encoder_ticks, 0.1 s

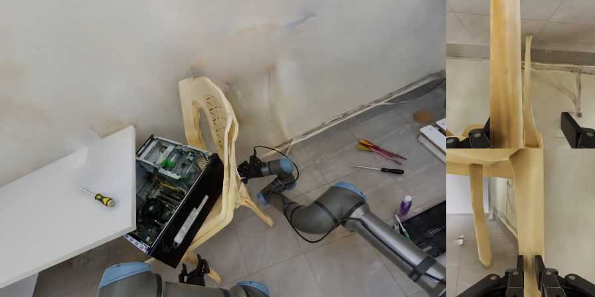R joints -60 -181 -32 21 139 -13, 792 299 278, 21 97 -11, 98 -20 8, 17. L joints -1 -123 -139 -131 -24 28, 383 543 257, 91 33 -24, -35 94 -3, 77. Camera -2 -10 1349, 66 24 -71, -5 -93 -35
1361,-6,1682,2287,3624,1898,17,2034,652,462,562,1777,2369,77

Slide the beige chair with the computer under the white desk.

1368,0,1680,2288,3619,1900,16,2035,656,479,546,1774,2369,76
